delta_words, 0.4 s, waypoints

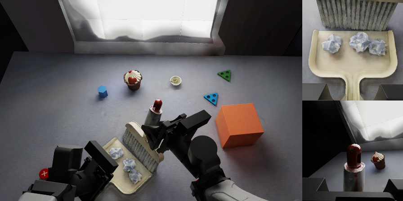R -8 642 320, -62 4 78, 73 40 56, 31. L -157 753 181, 39 84 39, 70 0 -71, 22. Camera 771, 0 84 54, 100 0 0

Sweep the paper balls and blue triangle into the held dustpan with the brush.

R left 26 up 1 near 20 tipnear 2 ccw 3 tipleft 3 close 31 L right 0 tipaway 0 close 22
